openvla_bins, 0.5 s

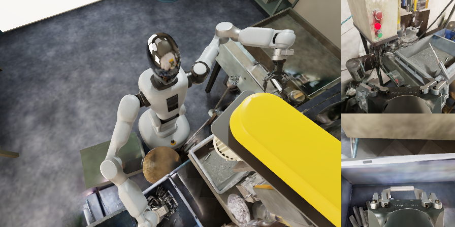R 27 604 1165, 51 10 86, 50 77 -39, 57. L 624 -129 1034, -2 97 25, -100 -3 4, 102. Camera 1212, 0 -36 -93

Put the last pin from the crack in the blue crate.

119 133 174 128 128 128 41 128 128 128 128 128 128 255
